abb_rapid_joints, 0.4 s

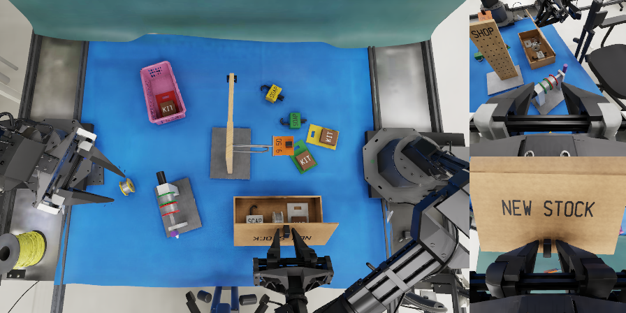R joints 46 28 -8 -32 103 -45, -189 -134 144, 74 1 -67, -5 100 -3, 26. L joints -19 -57 62 -4 16 3, -94 213 248, -31 -84 -44, -94 35 1, 43. Camera -132 -15 771, 19 0 -98, 2 -100 1
T_ROB_R: MoveAbsJ [46.4,28.0,-7.6,-32.2,103.0,-44.7], vmax, fine, tool0;
T_ROB_R: g_MoveTo 25.7;
T_ROB_L: MoveAbsJ [-18.9,-56.8,62.3,-3.9,15.6,3.5], vmax, fine, tool0;
T_ROB_L: g_MoveTo 42.8;

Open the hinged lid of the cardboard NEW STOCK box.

T_ROB_R: MoveAbsJ [40.4,15.1,-1.8,-21.4,92.1,-49.3], vmax, fine, tool0;
T_ROB_R: g_MoveTo 26.0;
T_ROB_L: g_MoveTo 42.6;
